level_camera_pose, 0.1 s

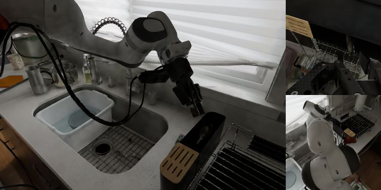R 158 326 427, 34 67 -66, 63 36 69, 30. Camera 563, -1 52 85, 100 2 0
R540582357534567434563536569030

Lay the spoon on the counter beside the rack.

R541582357535568435563534570030
